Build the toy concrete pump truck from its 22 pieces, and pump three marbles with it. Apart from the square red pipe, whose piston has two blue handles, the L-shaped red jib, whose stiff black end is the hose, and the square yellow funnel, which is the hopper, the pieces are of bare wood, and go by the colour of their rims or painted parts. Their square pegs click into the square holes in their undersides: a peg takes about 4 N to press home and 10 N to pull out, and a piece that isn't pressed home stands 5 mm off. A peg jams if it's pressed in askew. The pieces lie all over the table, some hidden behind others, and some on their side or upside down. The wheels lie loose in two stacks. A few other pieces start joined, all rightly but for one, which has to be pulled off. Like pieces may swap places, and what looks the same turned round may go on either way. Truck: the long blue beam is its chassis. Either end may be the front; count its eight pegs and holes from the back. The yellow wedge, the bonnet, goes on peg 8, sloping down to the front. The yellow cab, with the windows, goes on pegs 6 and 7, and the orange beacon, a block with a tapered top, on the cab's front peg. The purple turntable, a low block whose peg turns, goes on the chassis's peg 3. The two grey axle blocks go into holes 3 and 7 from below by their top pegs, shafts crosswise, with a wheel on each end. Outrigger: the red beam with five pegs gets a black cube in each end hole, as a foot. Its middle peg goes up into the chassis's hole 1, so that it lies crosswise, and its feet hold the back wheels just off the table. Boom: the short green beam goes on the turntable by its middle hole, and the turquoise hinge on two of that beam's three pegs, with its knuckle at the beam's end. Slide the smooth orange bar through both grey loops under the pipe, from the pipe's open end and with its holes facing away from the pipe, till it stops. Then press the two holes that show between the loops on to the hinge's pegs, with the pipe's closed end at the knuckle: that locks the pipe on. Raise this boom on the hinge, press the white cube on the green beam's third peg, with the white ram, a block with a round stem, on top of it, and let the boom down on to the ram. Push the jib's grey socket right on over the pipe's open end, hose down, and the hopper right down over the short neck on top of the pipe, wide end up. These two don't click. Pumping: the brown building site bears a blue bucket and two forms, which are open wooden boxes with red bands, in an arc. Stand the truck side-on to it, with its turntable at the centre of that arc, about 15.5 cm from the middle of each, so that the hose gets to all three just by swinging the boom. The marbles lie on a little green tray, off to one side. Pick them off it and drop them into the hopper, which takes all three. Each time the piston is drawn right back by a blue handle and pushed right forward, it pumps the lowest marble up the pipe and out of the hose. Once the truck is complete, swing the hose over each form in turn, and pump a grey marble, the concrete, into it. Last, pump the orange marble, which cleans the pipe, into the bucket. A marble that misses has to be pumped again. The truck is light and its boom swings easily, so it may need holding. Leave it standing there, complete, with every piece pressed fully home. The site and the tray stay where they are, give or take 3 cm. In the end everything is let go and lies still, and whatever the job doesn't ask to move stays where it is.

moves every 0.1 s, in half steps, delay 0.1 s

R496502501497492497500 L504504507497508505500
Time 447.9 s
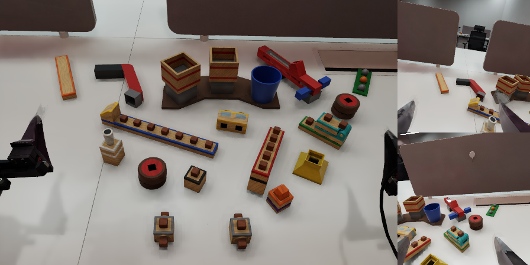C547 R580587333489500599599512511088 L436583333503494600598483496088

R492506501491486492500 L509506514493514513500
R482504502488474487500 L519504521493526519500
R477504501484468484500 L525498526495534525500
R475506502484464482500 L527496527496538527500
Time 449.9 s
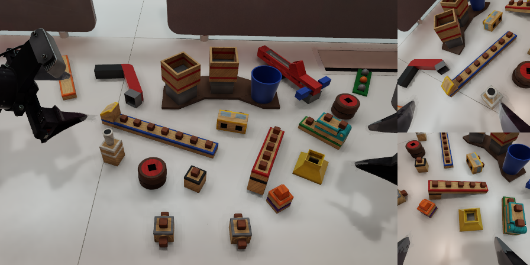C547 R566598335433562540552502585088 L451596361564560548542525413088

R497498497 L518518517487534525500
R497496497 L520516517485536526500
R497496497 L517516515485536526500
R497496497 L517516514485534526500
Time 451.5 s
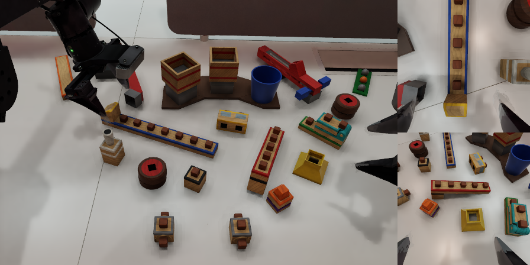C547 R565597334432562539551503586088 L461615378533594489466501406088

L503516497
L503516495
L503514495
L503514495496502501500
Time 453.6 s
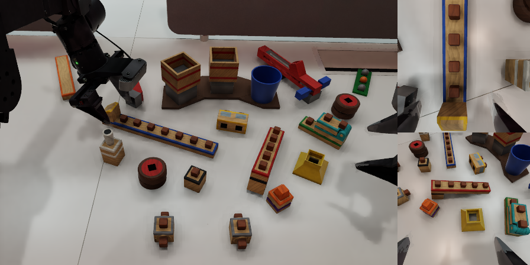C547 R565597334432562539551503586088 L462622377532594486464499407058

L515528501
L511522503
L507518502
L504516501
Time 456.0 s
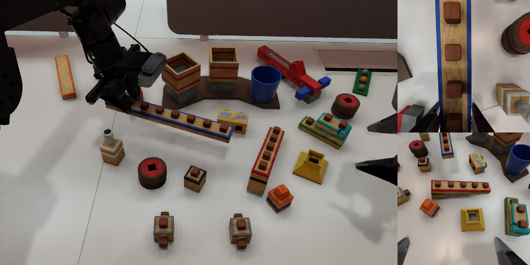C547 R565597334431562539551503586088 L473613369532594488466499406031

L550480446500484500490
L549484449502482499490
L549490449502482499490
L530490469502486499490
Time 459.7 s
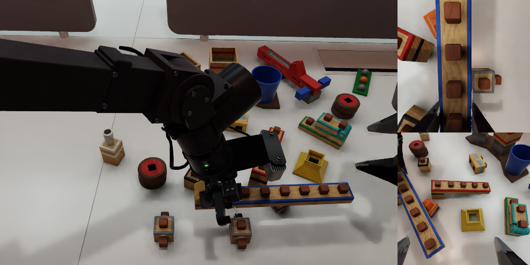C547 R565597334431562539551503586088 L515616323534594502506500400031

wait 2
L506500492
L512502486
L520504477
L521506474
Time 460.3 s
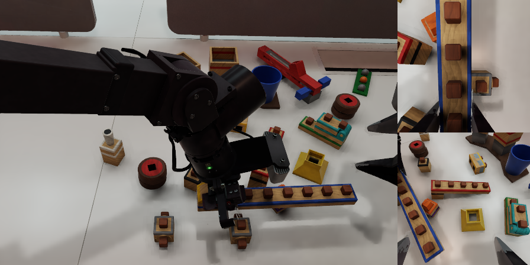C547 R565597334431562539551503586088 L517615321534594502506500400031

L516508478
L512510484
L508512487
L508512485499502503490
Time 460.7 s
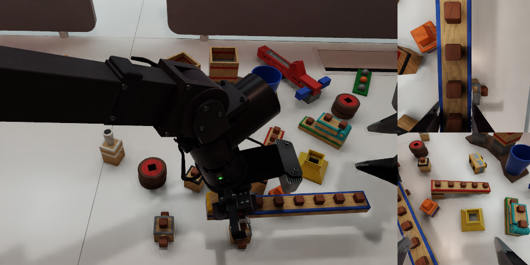C547 R565597334431562539551503586088 L520615318535594503506501400031

L508512485
L505510490
L503512491
L505512490
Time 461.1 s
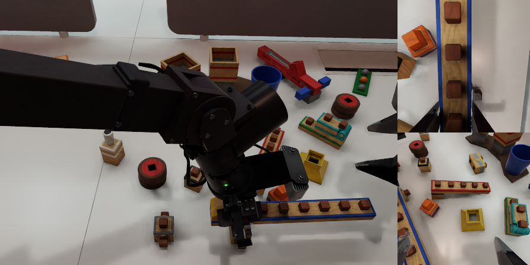C547 R565597334431562539551503586088 L521616316535594502505501400031

L505512490
L502510493
L499510496
L499508498
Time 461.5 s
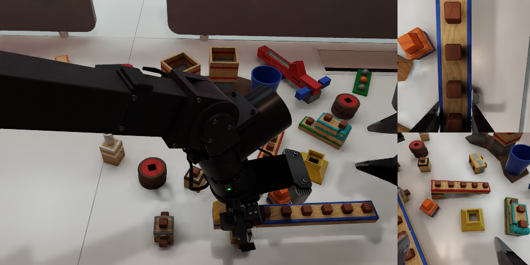C547 R565597334431562539551503586088 L522617315535594502505501400031

L499508498
L499508498
L499506498
L499504498
hold
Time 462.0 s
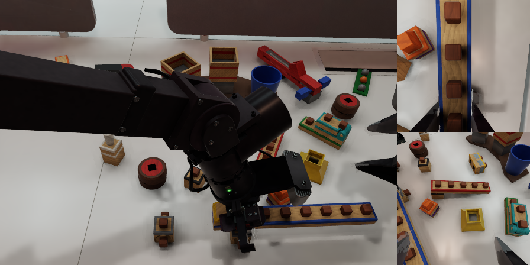C547 R565597334431562539551503586088 L522617315534594502505500400031

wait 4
L497504499
L497508499
L498506501
L501504502
L501504502
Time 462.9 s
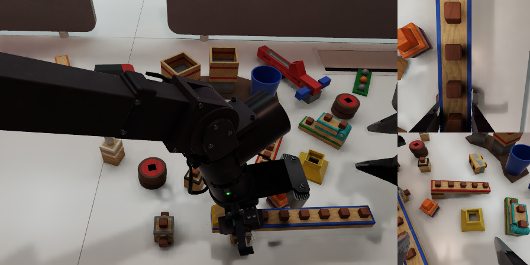C547 R565597334431562539551503586088 L521619315534594502505500400031

L501506502
L501508502
L498508501
L500506500
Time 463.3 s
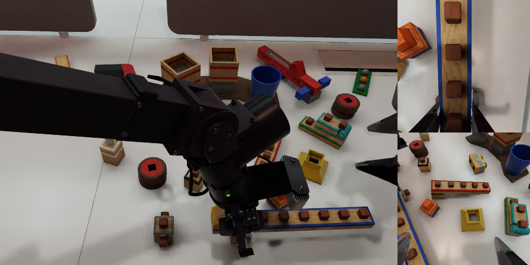C547 R565597334431562539551503586088 L521620314534594502505500400031

L501506502
L501506502
L501508502
L501510502
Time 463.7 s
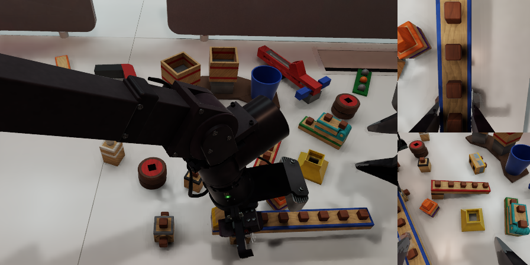C547 R565597334431562539551503586088 L521621315534594502505500400031

L501510502
L501510502
L501508502
L498506501
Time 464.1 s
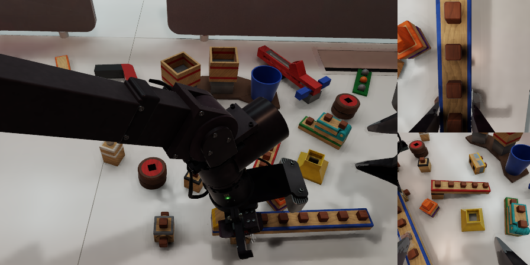C547 R565597334431562539551503586088 L522621315534594502505500400031

L498506501
L498504501
hold
hold
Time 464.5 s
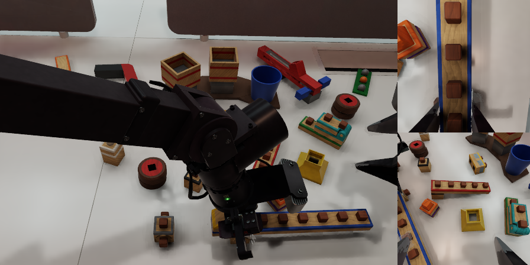C547 R565597334431562539551503586088 L522622315534594502505500400031

hold
L500476500
L500450500
L476424503
L452410509
L434438510
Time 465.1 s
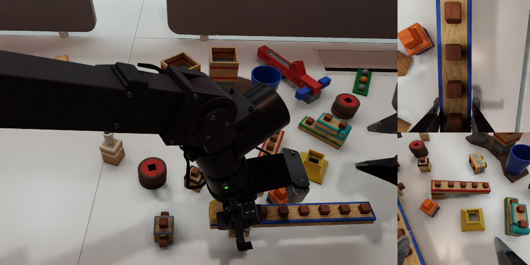C547 R565597334431562539551503586088 L518611316533594502506501400031

L427470507
L425490503
L428490504
L430488505499506498490
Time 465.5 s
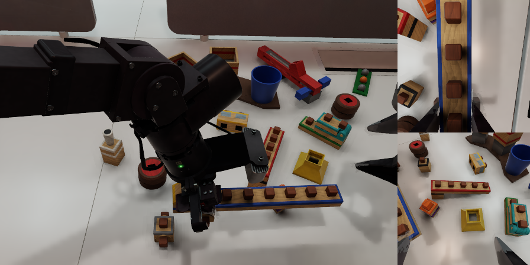C547 R565597334431562539551503586088 L503608318533594503507500400031

L430488505499506498490
L430490505499506498490
L430490505499506496490
L432490503499506496490
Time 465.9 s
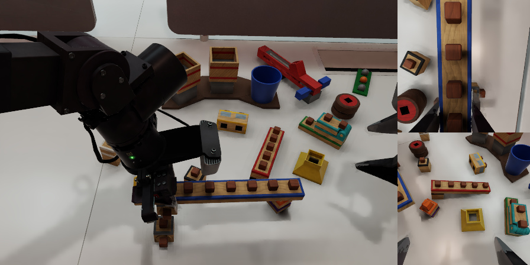C547 R565597334431562539551503586088 L489608321533594503506501400031

L432492503499506496490
L432496503497506497490
L437498501497506499490
L461496498499506498490
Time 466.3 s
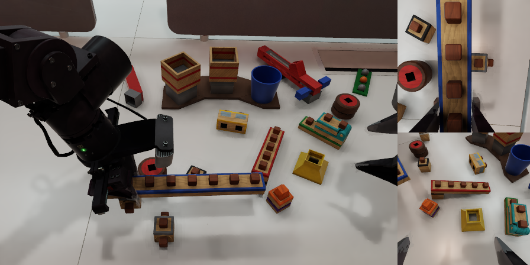C547 R565597334431562539551503586088 L474608323532595502506501400031

L477506493499506496490
L481514493498504494490
L482516497
L489510499
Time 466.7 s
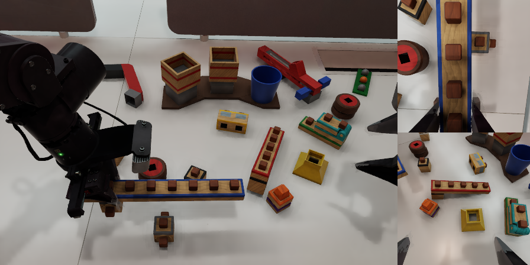C547 R565597334431562539551503586088 L469611322532595501504500400031

L493506498
L495504497
L497502497
L497502499
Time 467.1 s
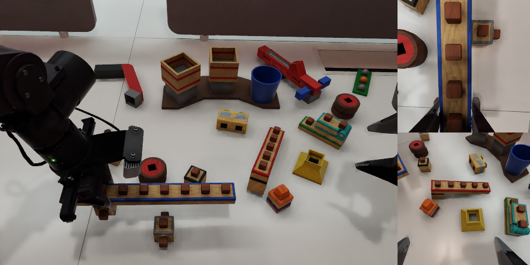C547 R565597334431562539551503586088 L467614323532595501504500400031

L497502499
L497502497
L501498496
L505494496
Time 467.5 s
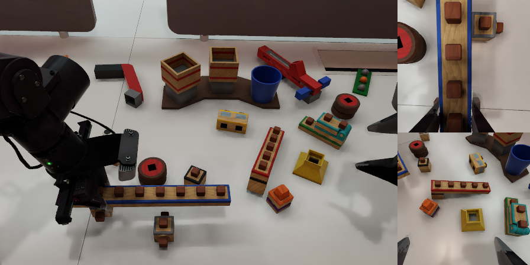C547 R565597334431562539551503586088 L465616323532595502504500400031

L508492498
L508492498
L508492498
L507492496
L505494496
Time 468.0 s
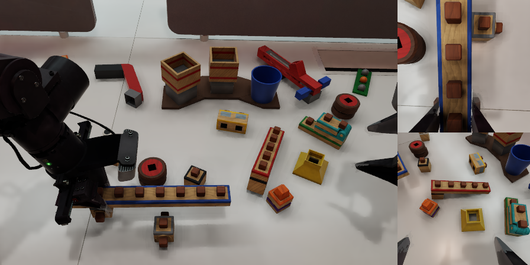C547 R565597334431562539551503586088 L465615323534594501503500400031

L503496497
hold
hold
hold
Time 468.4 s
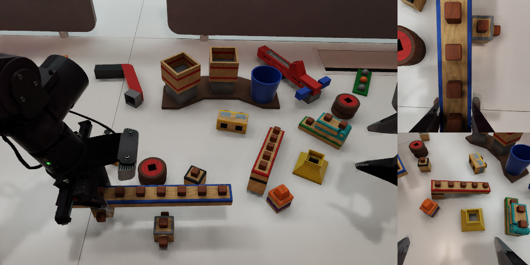C547 R565597334431562539551503586088 L466615322534594501503500400031

hold
L494502494
L488504487
L481508479
L478510476498502501490
L481508479
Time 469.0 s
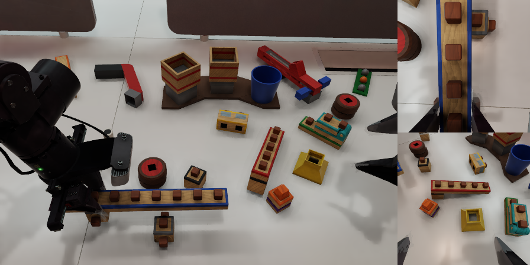C547 R565597334431562539551503586088 L463615319534594502503501400031

L486508481
L489508485
L489508487
L490506488
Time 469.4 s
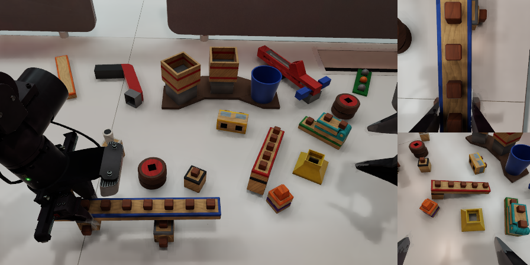C547 R565597334431562539551503586088 L460616317534594501502501400031

L489506487
L489508487
L493508490
L496506495
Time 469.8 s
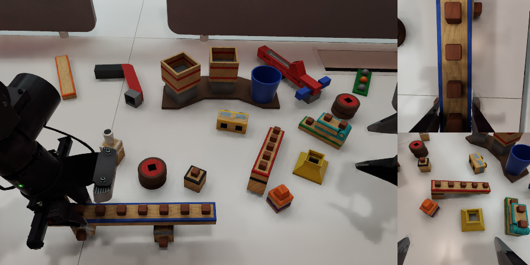C547 R565597334431562539551503586088 L459617315534594501502501400031

L497504497
L499504496
L499504496
L499504498
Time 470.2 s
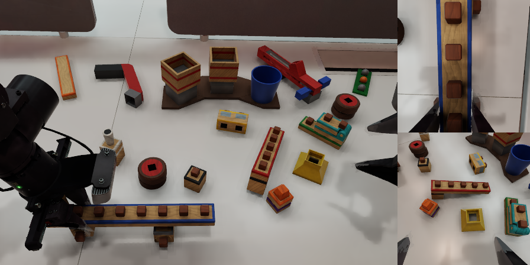C547 R565597334431562539551503586088 L459617315534594501502500400031

hold
hold
L499504498
L499508496
L499506498
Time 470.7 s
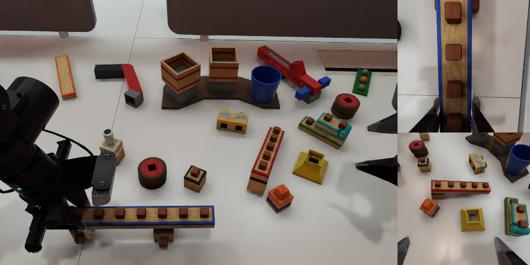C547 R565597334431562539551503586088 L458618314534594500502499400031

L501504502
L501504504
L501506502
L500506500
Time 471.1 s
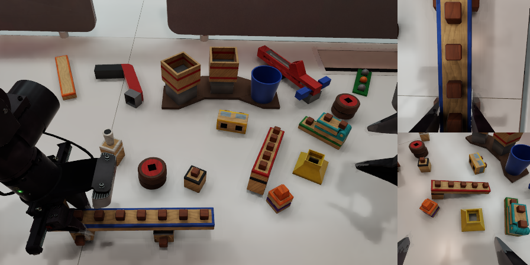C547 R565597334431562539551503586088 L459619314534594501502500400031

L500506500
L500506500
L501506502
L501506502
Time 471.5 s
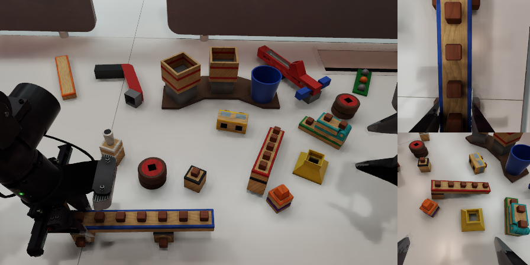C547 R565597334431562539551503586088 L459620314534594501502500400031

L501506502
L498506501
L496508501
L496506501
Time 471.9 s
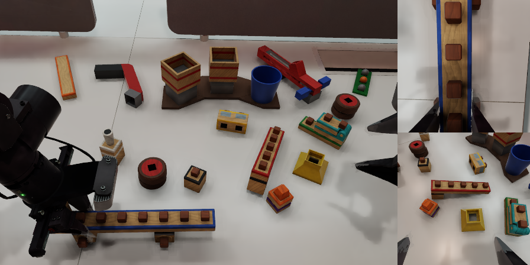C547 R565597334431562539551503586088 L459621314536593501502500400031

L496504501
L496504499
L496504499
L494504500
L494504500
L496504499
L496502501
L496502501
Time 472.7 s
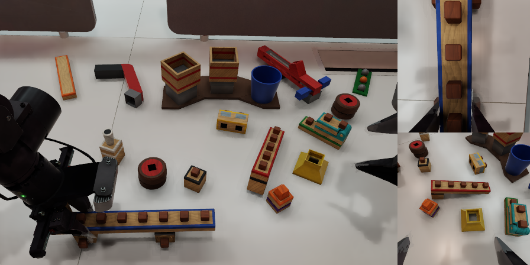C547 R565597334431562539551503586088 L459621314536593501502500400031

L496502501
L496500501
L498500501501502502517
L498500501501502502517
L500500500500500500514
L506496498
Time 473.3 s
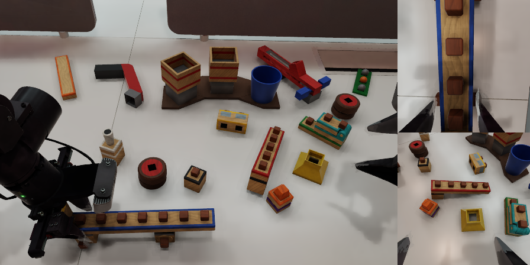C547 R565597334431562539551503586088 L458622315533595501502500400046

L506496498
L506498498
L506498500
L519500500
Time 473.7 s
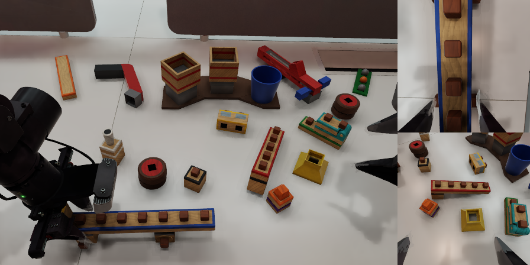C547 R565597334431562539551503586088 L458622314534594501502500400047

L534502502
L543504503
L539504504
L530502507
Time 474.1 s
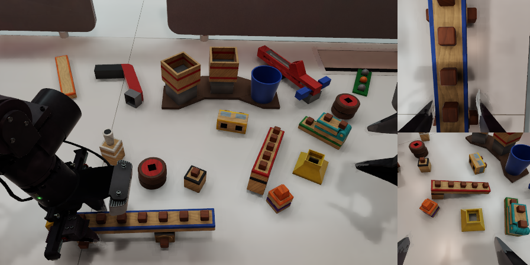C547 R565597334431562539551503586088 L466622314535594499500499400047

L523504507
L515504508
L511504507
L511506507
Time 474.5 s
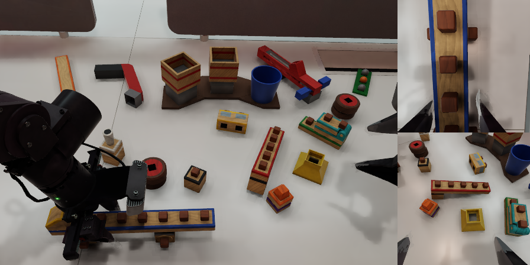C547 R565597334431562539551503586088 L470622314535594500501499400047

L513506507
L513506507
L513506507
L508506506
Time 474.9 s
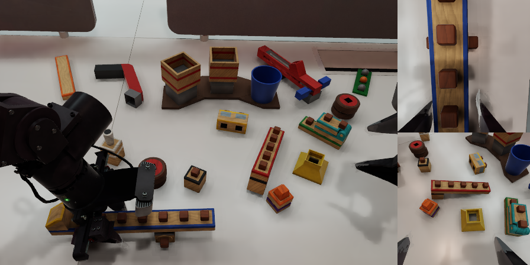C547 R565597334431562539551503586088 L473623314535594499501499400047

L502504508503496503460
L498502507503496503460
L497502505501498502467
L497502503501500502469
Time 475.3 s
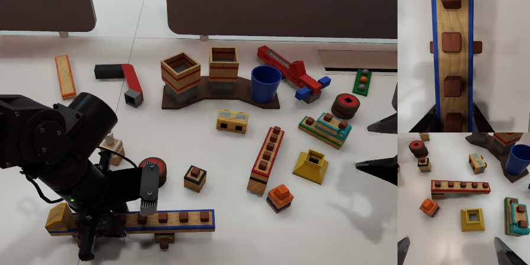C547 R565597334431562539551503586088 L473623314535594500502500400031

L497502503501500502469
L498502501501498502469
hold
L497502503
L497502503
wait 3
L498504501
L500504500
L500504500
L500506500
L500506500
L500506500
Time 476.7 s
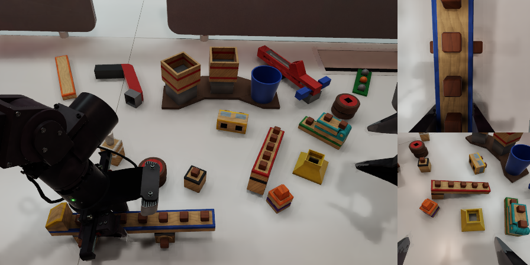C547 R565597334431562539551503586088 L473624315535594501502500400031

L500506500
L498506501
L498506501
L500506500
L500506500
L500506500
L500506500
L499506498
L499506498
L500504500
L498504501
L497504499
L499504498
L499506498
L500506500
L500508500
L497510499
L497510499
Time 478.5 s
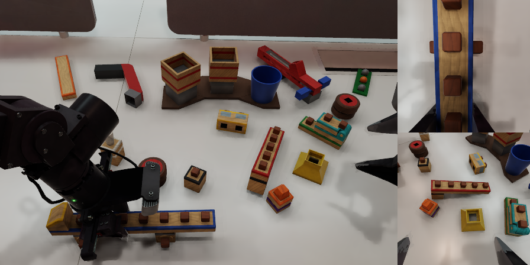C547 R565597334431562539551503586088 L474624315535594501503500400031

L497510499
L497508499
L497508499
L497508499
L497508499
L497508499
L497508499
L497508499
L497508499
L497508499
L497508499
L497508499
L497508499
L497508499
L494482500
L490456503
